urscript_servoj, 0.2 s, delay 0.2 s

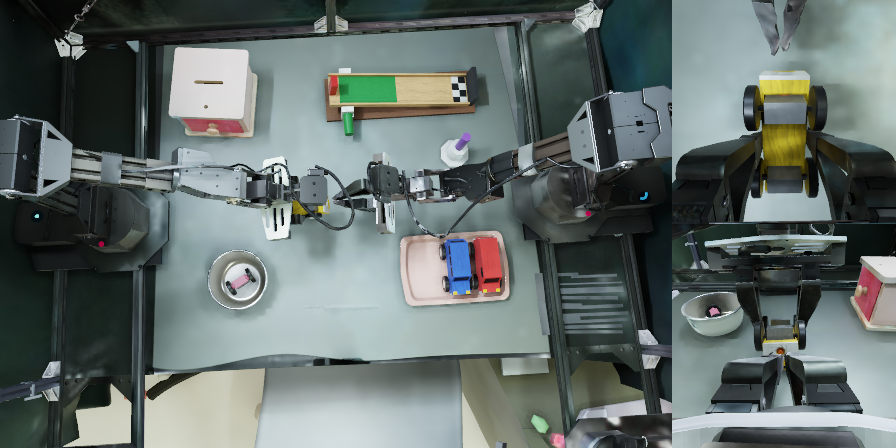R joints -1 9 47 2 -37 0, 2 7 100, 2 94 -35, 100 -2 -1, 0. L joints -1 -1 37 3 29 -5, -1 84 71, 1 -43 -91, -100 0 -1, 36. Camera -213 25 1029, 18 -1 -98, -6 -100 0
servoj([-0.0116, 0.1631, 0.8251, 0.0388, -0.6452, -0.0071]) # right
rq_move(255) # right
servoj([-0.0251, -0.0189, 0.6376, 0.0597, 0.5066, -0.0793]) # left
rq_move(101) # left

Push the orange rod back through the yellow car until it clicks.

servoj([-0.0092, 0.1721, 0.8121, 0.0331, -0.6461, -0.0134]) # right
servoj([-0.0251, -0.0206, 0.6366, 0.0597, 0.5101, -0.0793]) # left
rq_move(255) # left
